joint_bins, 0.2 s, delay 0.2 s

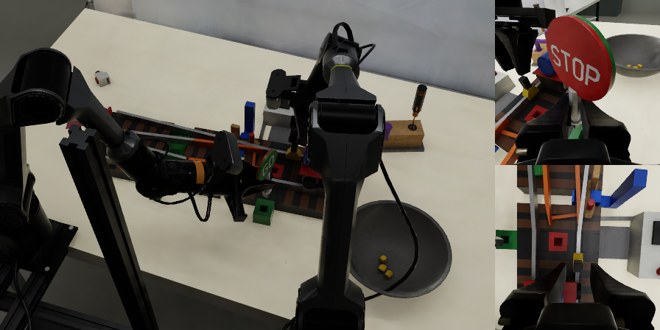R joints 14 117 -90 19 66 -90, 377 -100 118, -4 27 -96, 98 18 0, 28. L joints -64 109 -37 -10 -47 10, 242 -90 113, 57 -75 -34, -81 -58 -9, 12. Camera -360 -317 960, 57 25 -78, 40 -92 0

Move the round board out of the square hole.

128 128 128 128 128 128 73 119 133 124 103 123 133 0
